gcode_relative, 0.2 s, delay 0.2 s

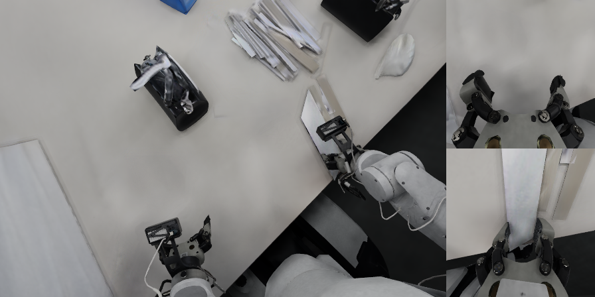R 161 -322 14, 30 -7 -95, -27 -96 -2, 51. L 319 108 118, 56 -26 -79, -42 -91 0, 119. Camera 350 -67 853, 5 -5 -100, -70 -71 0

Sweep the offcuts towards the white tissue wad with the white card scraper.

T1 G91 G1 X-8.7 Y-26.2 Z-0.2 A0.2 B0.6 C0.6 S49.2
T2 G91 G1 X0.0 Y0.0 Z0.0 A0.0 B0.0 C0.0 S120.0
